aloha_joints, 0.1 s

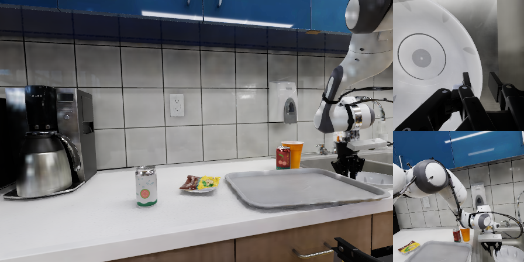R joints -26 46 -7 -98 0 145 -27, 560 -369 -41, -3 -9 -100, 11 99 -9, 31. Camera -71 427 234, 97 -22 -6, -22 -97 -3
[-0.445, 0.799, -0.126, -1.712, 0.008, 2.531, -0.476, 0.35]

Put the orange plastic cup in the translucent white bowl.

[-0.413, 0.662, -0.147, -1.761, -0.002, 2.433, -0.454, 0.45]
